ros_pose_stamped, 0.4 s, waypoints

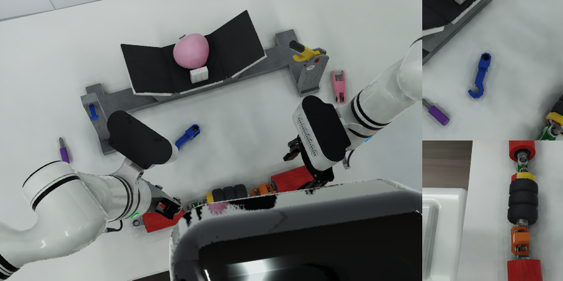R 256 -142 69, -4 37 -93, 100 9 0, 54. L 262 88 85, 20 -30 -93, -75 -66 5, 29. Camera 16 71 922, 36 -9 -93, -24 -97 0
right_pose: {position: {x: 0.2558, y: -0.1417, z: 0.0694}, orientation: {x: -0.663, y: -0.724, z: -0.126, w: 0.141}}
right_gripper: {position: 0.0535}
left_pose: {position: {x: 0.2618, y: 0.0877, z: 0.0849}, orientation: {x: 0.896, y: -0.403, z: 0.157, w: 0.097}}
left_gripper: {position: 0.0293}

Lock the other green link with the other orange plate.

right_pose: {position: {x: 0.2578, y: -0.1409, z: 0.0701}, orientation: {x: -0.662, y: -0.726, z: -0.128, w: 0.139}}
right_gripper: {position: 0.0546}
left_pose: {position: {x: 0.2705, y: 0.1333, z: 0.0826}, orientation: {x: 0.928, y: -0.328, z: 0.163, w: 0.074}}
left_gripper: {position: 0.0299}
